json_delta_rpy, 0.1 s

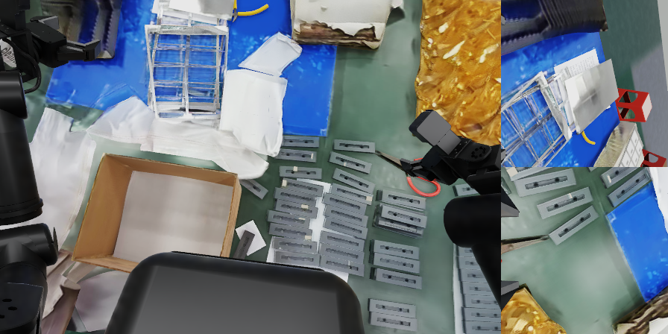R 406 -340 175, 40 16 -90, 80 -54 26, 64. L 565 422 231, 74 -32 -59, -39 -92 0, 107. Camera 166 -3 876, 22 3 -98, 13 -99 0

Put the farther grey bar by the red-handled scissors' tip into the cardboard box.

{"right": {"position": {"x": 4.3, "y": 11.0, "z": -9.8}, "rotation": {"roll": -2.1, "pitch": 2.5, "yaw": 3.3}, "grip": 0.46}}
